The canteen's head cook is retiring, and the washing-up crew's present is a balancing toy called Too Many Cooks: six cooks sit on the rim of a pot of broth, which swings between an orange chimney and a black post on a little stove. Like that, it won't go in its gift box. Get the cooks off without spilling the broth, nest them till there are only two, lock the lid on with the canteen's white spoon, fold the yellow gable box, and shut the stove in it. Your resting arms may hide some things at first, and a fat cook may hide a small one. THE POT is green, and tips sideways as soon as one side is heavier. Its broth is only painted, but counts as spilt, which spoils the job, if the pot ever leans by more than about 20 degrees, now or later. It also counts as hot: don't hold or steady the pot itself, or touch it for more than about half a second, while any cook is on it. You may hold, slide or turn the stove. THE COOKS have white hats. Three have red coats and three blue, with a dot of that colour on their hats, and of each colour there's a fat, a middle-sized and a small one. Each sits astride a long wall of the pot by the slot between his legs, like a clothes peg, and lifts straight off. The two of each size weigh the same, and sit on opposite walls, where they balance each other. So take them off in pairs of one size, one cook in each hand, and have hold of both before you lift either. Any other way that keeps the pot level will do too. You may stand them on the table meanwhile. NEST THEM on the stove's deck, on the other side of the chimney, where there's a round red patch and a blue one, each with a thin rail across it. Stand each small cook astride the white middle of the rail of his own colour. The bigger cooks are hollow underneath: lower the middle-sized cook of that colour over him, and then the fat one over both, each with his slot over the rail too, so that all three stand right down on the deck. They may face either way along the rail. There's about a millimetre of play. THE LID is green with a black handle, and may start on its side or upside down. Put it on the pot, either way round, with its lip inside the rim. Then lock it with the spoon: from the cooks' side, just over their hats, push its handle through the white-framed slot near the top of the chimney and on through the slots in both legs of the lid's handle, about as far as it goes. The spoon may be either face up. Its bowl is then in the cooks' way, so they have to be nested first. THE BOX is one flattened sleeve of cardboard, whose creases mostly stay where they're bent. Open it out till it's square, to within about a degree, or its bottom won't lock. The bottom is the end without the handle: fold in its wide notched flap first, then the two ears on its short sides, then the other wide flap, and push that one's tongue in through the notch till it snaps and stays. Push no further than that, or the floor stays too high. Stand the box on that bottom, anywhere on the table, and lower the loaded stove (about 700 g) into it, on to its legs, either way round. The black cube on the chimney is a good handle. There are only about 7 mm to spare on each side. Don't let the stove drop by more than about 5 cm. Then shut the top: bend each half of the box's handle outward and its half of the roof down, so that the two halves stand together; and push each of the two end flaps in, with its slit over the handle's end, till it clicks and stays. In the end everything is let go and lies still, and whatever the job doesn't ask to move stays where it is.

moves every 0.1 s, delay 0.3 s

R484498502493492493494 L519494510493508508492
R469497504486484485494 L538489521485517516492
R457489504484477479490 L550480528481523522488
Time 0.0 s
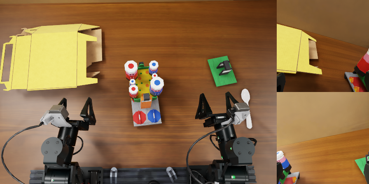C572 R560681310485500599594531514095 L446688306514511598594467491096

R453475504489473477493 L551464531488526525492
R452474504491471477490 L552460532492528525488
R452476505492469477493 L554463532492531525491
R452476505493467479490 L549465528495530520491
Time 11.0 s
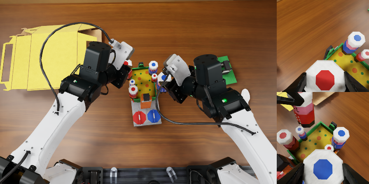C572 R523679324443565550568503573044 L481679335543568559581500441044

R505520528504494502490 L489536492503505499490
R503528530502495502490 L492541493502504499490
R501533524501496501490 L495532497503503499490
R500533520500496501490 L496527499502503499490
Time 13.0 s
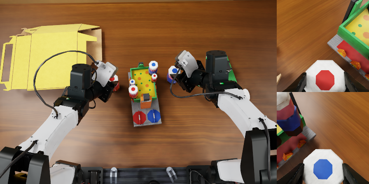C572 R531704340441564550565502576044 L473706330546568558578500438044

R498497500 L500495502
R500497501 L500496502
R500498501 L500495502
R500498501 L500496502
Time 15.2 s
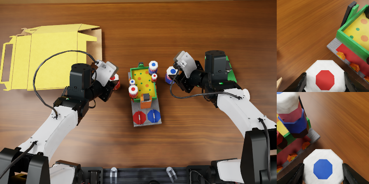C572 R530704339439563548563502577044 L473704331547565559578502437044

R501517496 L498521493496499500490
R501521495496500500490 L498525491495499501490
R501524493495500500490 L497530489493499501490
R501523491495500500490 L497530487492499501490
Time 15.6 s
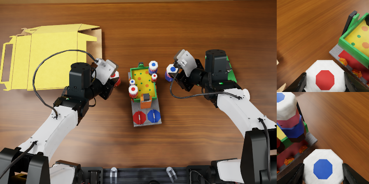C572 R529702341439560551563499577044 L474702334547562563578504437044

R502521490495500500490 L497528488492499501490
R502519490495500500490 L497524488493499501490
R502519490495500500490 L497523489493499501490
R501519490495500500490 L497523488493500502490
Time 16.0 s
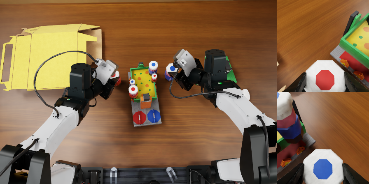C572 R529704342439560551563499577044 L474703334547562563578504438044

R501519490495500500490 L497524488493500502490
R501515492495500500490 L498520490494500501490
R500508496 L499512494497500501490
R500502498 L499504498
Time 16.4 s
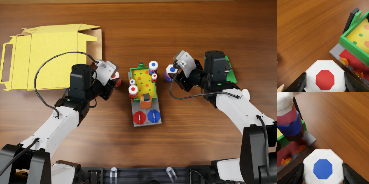C572 R529706340439561550563500577044 L474706332547563561578502438044

R500501498
hold
hold
hold
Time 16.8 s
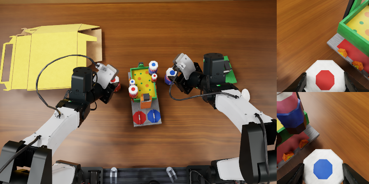C572 R529708339439562549563502578044 L473709331547566559578501438044

hold
R500500500500500500515 L500500500500500500515
R500500500500500500515 L500500500500500500515
R500500500500500500510 L500500500500500500511
hold
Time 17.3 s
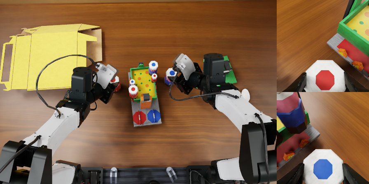C572 R529708339438562548563502578048 L473709331547565560578501438048

R500485504502500500500 L501485503502500500500
R500470508505500500500 L502470507505500499500
R500452509506500500500 L501454508506500499500
R499434513509500501500 L502437511508500499500
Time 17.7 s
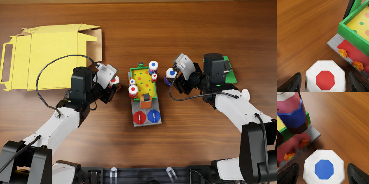C572 R529709338438563547563503578057 L473709330547566559578501438058

R489425508510499501500 L508428504508501498500
R480425502508498501500 L514425497508502498500
R464436495507499501495 L524440481506502498495
R454446493506501501495 L529457469504500498495
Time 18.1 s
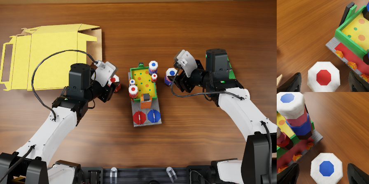C572 R529696338438563547562503578057 L473699330546567558578500438058

R459472497502504500500 L532470459502498498492
R471491505500506499500 L533475455502496497494
R488508512499508498500 L525491468500495498495
R496518514498507498500 L515509483497493499500
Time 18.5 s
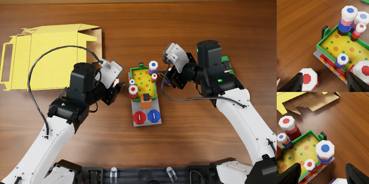C572 R516683334434560544556501583054 L481686321549565558575502434053

R501516512499506498500 L505521498496492501500
R501513508499504498500 L503522504497494501500
R505509507499505498500 L501517504498496501500
R509506508499506498500 L501512502498497501500
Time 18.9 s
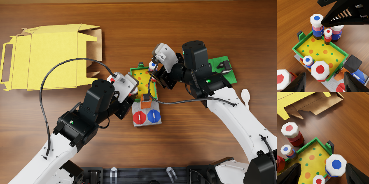C572 R510685336435561546559502581054 L492683311551563558575501433047

R509505507499506498500 L498507502499497501500
R507504506500505498500 L495504503499497500500
R506504505500504498500 L496504502
R506504505500504499500 L497503501
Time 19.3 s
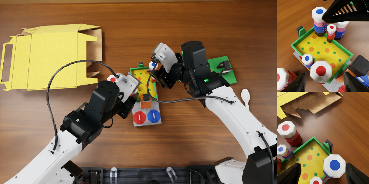C572 R510686337436562546559502580054 L492687313549564559577501436047

R506504505500504499500 L497503501
R506504505499504499500 L497503501
R505503504499503499500 L497503501
R503502503 L497503501
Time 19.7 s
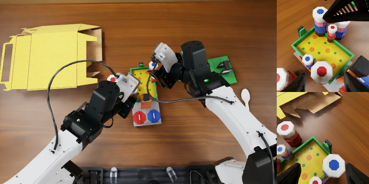C572 R510687337436562546560502580054 L492687313548564559577501436047

R502501502 L497503501
L498502501
hold
hold
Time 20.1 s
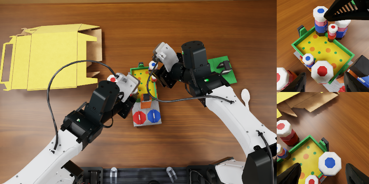C572 R512687338438563548562502578054 L491688313548565559577501436047

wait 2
R499503502 L501504501
R498507504 L502507503500499501500
R498509505 L502510504
R499509504500500499500 L502510503
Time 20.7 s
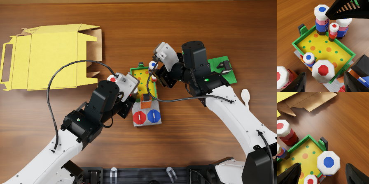C572 R512688338438563548562502578053 L491688314548565559578500437047

R499509502 L502508502
R499509502 L502508502
R499509502 L503508502
R499510502 L502508502
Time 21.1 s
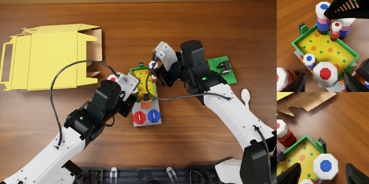C572 R511690340439563548562502578053 L491691315547565560578501438047

R499508501 L502505501
R500505499 L501503500
R500503499
R500502499
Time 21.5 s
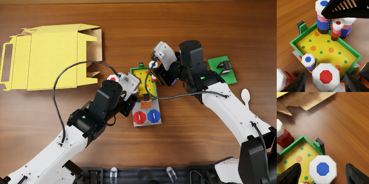C572 R511692341439563548563502578053 L492694316547566559578501438047

R500502499
R500502499
R500502499
hold
hold
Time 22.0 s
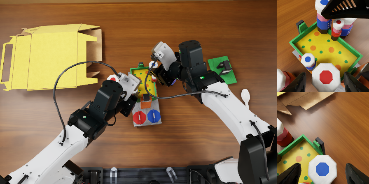C572 R511693341439563548563502578053 L492694316547565560578501438047

hold
hold
R500500500500500500470 L501500499500500500477
R500500500500500500470 L500500500500500500477
R500500500500500500486 L500500500500500500489
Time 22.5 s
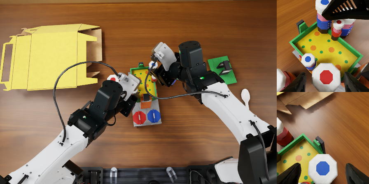C572 R511693341439563548563502578053 L492694316546565560578501438047

R500500499500500500493 L500500500500500500493
R500500499500500500493 L500500500500500500493
R500500499500500500493 L500499500500500500493
R499489502503500501490 L501489502502500499490
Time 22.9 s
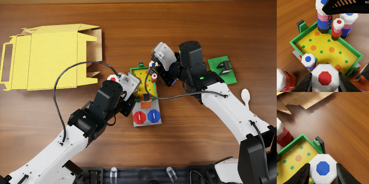C572 R511693341439563548563502578031 L492694316546565560579501438031

R498479504505500502490 L503479504504500497490
R498476504505500502490 L503476504504500497490
R498473504505500502490 L502473504504500498490
R498469504505500502490 L502469504504500497490
R498465505506500502490 L502466504505500497490
R497460506506500502490 L503463505506500497490
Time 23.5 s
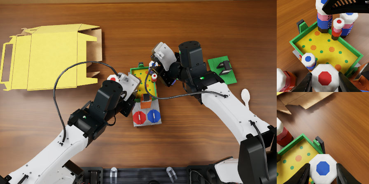C572 R511693341439563548563502578031 L492694316546566559579501438031

R497457506507500503490 L503461505506499496490
R497455507508500503490 L503459506506499496490
R497455505508500503490 L504458505506500496490
R497456505507500503490 L504457505507500495490
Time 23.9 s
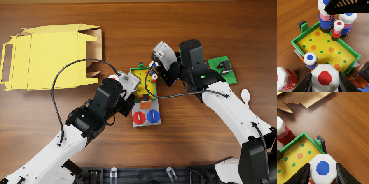C572 R511691340440565546563503578031 L491691315545567558579501438031

R497457505507500503490 L504458505507500495490
R516460509507501503490 L485468502505499497490
R535463512507502502490 L466477501504498499490
R544470507506501502490 L459482499504499500490
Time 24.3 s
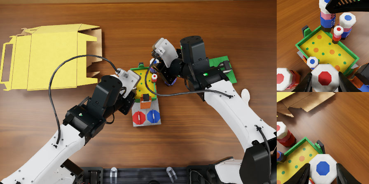C572 R511685340440565547563502577031 L491686316545567559579501439031

R538475499506498502490 L464488496504502500490
R524478479507495502490 L477512492502505501490
R516482462506494503490 L486530493502506500490
R510490450505494503490 L493543494500506500490
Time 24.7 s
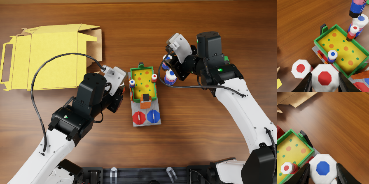C572 R526684343445567550569502573031 L478682316539567563583504444031

R508495449504495503490 L496547494499506500490
R504510461503495503490 L499539495499505499490
R501522474503496503490 L501534495498504499490
R498537487500496502490 L502524497499504499490
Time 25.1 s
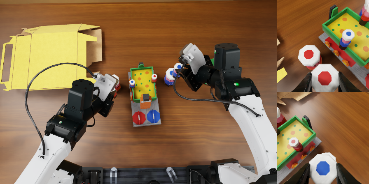C572 R533683330444565551567499574031 L473696315539567563582505443031

R497545492498497502490 L503519499500503498490
R497538496499497502490 L503512499500503498490
R497534496498498502490 L503508498
R497523497499498503490 L506502498501504498490
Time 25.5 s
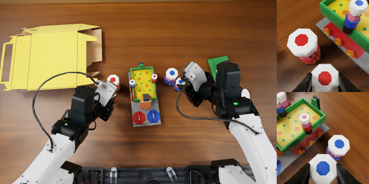C572 R534695324443564552566498575031 L472707315540568561581505442031

R496518498500498503490 L509498497501505498490
R496511498500498503490 L508497497501504498490
R496506498500498503490 L507496498501504498490
R493500497500496503490 L506496498500503498490
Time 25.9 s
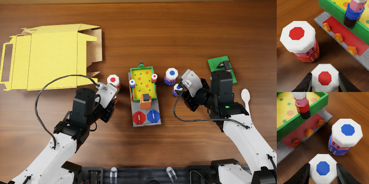C572 R534707323443565551566499575031 L472710314541568561581504441031

R490497496500495503490 L506496499501503498490
R490496497500495503490 L507496499501503498490
R491495498501496503490 L506496499501503498490
R492495498501496503490 L506496499501503499490
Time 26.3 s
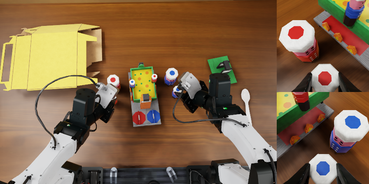C572 R534709323443565550566500575031 L472710314541568561581504441031

R492494498501497503490 L505496499
R492495498501497503490 L504496500
R492495498501497503490 L502497501
R494495498500497502490 L501497501
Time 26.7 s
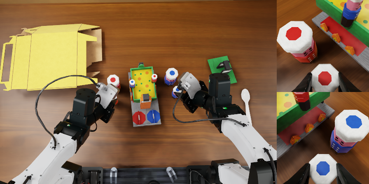C572 R534709323443565550566500575031 L473710313542568560580503440031

R496496498 L500497501
R497497500 L500497501
R498496501 L500497501
R500497502 L500497501
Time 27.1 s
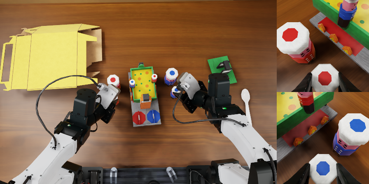C572 R533709322440564548564501577031 L474710313543568559579504439031

R500497502 L500497501
R500497502 L500498501
R501497503
R501496503
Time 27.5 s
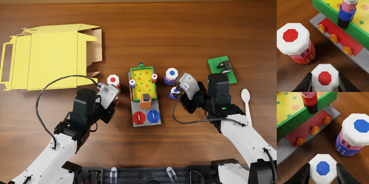C572 R532709322440564548563502578031 L474710313543568560579504439031

R501496503
R500496503
R500496503
R501497502
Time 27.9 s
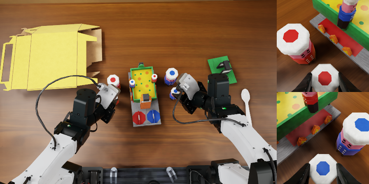C572 R532709321440564547563502578031 L474710313543567560579504439031

R501498502
hold
hold
hold
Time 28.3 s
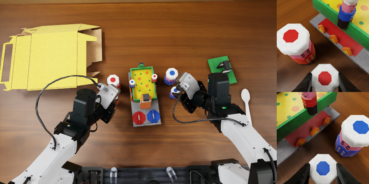C572 R532709322440564548563502578031 L474710313543567560579504439031

R500502500 L500502501
R500505500 L500504501500501500490
R500508500 L500507501
R501512499 L500511500
R501517496497500499490 L499515498497501500490
R501521494495500499490 L498518496496502500490
R501523492495500499490 L498520494496502500490
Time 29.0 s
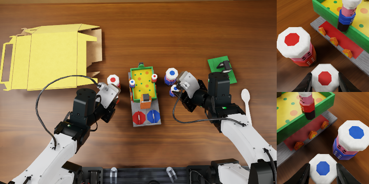C572 R532707324439561550563499578031 L474709315544566561579505439031

R501524491495500499490 L498521493496502501490
R502523490494500499490 L496521492495501501490
R502522489494500499490 L495520491495500501490
R502519489494500499490 L495517492496500501490
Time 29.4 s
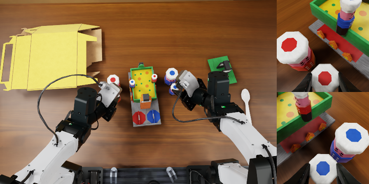C572 R532708325439561551563498578031 L476710315546565561577505437031

R501518489495500499490 L494516492496499501490
R501518489495500499490 L494516492496499501490
R502518489494500499490 L494516492496499501490
R502515491495500499490 L495513494496499501490
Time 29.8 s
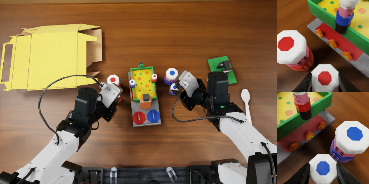C572 R532709325439561551563498578031 L476711315546565560577505436031

R501508495 L497507497
R500505497 L498503499
R500502499 L499502499
R501502499 L500501500500500500504
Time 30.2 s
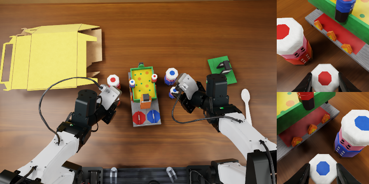C572 R532713323440564548563501578031 L475714313545567558577504436031

L500501500
L500501500500500500490
hold
hold
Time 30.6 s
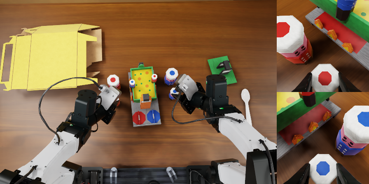C572 R532713322440564548563501578031 L474714313545568558577504436031

R500500499500500500515 L500501499499500500516
R500500499500500500515 L500500499499500500516
R500500500500500500510 L500500500499500500510
hold
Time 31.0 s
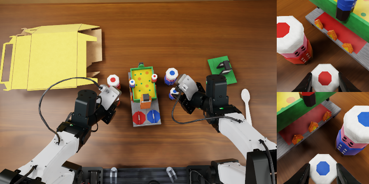C572 R532713322440564548563501578033 L474714313545567558577504436033

R499485505503500500500 L501486504502500499500
R499471509506500501500 L502471508505500498500
R499456511507500501500 L503456511507500498500
R498445514508500501500 L504444514509500497500
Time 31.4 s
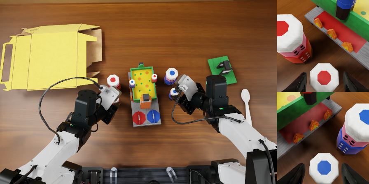C572 R532714322440565547563502578044 L474715313545569557577503436045

R494434511507499501500 L504433512509500497500
R491427507507498501500 L503427509508500498500
R482433509505498499500 L513429511507501497500
R476443512502499497500 L522436512506502497500
